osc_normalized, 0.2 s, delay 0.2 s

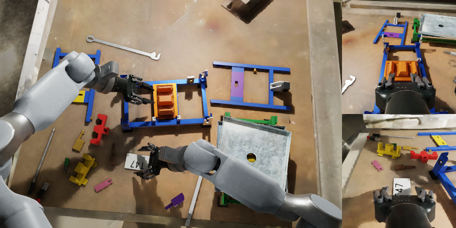R 354 194 17, 4 71 -70, 100 -6 0, 77. L 578 158 89, 9 -70 -71, -99 -14 2, 46. Camera 156 56 1149, 32 3 -95, 8 -100 0

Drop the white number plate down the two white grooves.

[0.000, 0.033, -0.024, 0.003, 0.003, -0.001, -0.49, 0.000, 0.000, 0.000, 0.000, 0.000, 0.000, 0.07]
